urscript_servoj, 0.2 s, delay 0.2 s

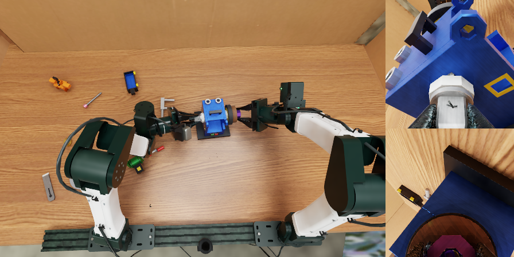R joints -1 105 55 -11 -49 82, 386 -139 91, 34 73 -59, -82 -8 -57, 28. L joints -14 121 43 59 60 62, 371 18 89, 27 -95 -17, -71 -8 -70, 18. Camera 62 39 785, 37 -2 -93, -3 -100 1
servoj([-0.0196, 1.8387, 0.9635, -0.1882, -0.8511, 1.4362]) # right
rq_move(176) # right
servoj([-0.2357, 2.1196, 0.7501, 1.0348, 1.0464, 1.0753]) # left
rq_move(204) # left

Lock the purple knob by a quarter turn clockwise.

servoj([0.0009, 1.9123, 1.1493, -0.4906, -0.8177, 1.4318]) # right
rq_move(255) # right
servoj([-0.2355, 2.1195, 0.7503, 1.0347, 1.0480, 1.0771]) # left
rq_move(255) # left
